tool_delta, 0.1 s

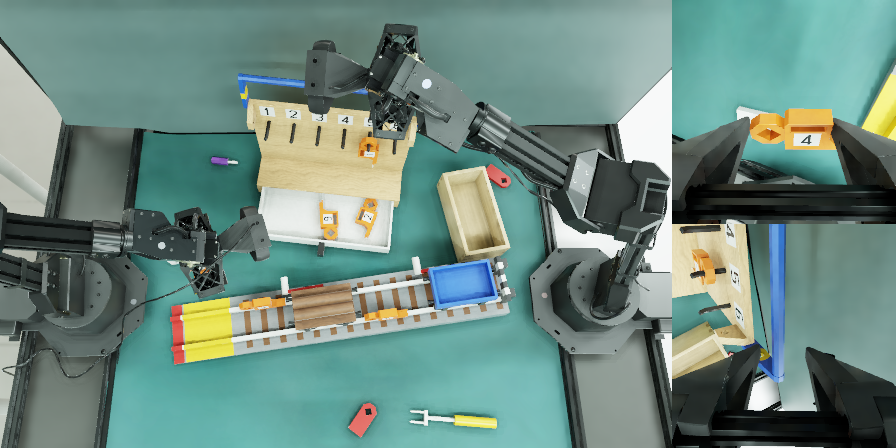R 95 693 461, 6 86 51, 9 -51 86, 34. L -230 950 269, -14 97 20, 31 24 -92, 60. Camera 1035, 1 94 33, 100 -1 0

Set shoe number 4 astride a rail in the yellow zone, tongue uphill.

R500500500500500500501 L488502486508513484459
